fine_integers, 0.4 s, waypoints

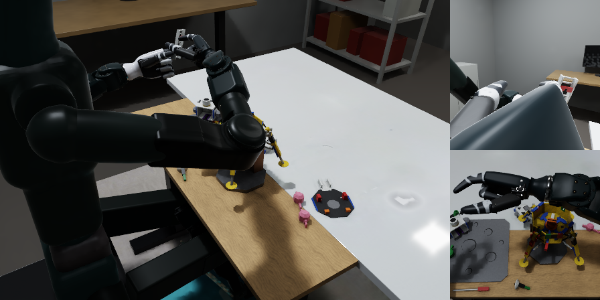R 379 159 385, -42 90 14, 91 42 3, 46, tips -27 47 215, -21 107 209, -28 67 143, -46 80 131, -69 90 130. L 418 232 325, 56 -68 47, 82 52 -22, 31, tips 6 67 219, 1 118 214, 16 74 153, 34 84 140, 58 94 142. Camera -34 -789 747, 42 69 -58, 85 -52 -1
37872,15934,38514,-7900,-12720,-9500,4585,-2732,4677,21515,-2080,10722,20881,-2796,6678,14326,-4578,7993,13078,-6919,8965,12999,41809,23163,32452,3566,10816,-10164,3127,627,6738,21867,115,11836,21393,1566,7352,15290,3416,8419,14047,5816,9419,14215

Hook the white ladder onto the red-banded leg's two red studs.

44683,4873,38150,-8628,-11766,-10594,5300,-2736,4696,21514,-2097,10647,20870,-2789,6683,14315,-4578,7993,13078,-6918,8965,12999,43193,13238,24026,3943,12573,-8303,0,625,6729,21868,114,11841,21393,1566,7352,15289,3416,8419,14047,5816,9419,14215
